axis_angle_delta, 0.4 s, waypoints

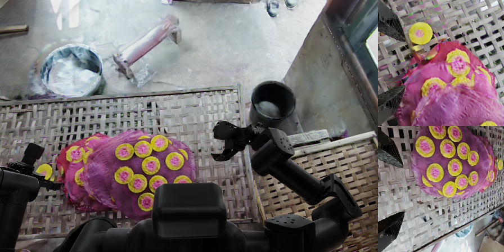R 384 -82 176, 15 57 -81, 99 -9 13, 88. L 243 567 101, 16 -6 -98, -34 -94 0, 88. Camera 31 -18 1283, 36 2 -93, 1 -100 -2

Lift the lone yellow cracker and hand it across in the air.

right position: -2.7 2.1 -1.3; rotation: 0.18 0.22 0.96 6.1; gripper: 8.7
left rotation: 0.02 0.85 0.53 0.1; gripper: 8.8
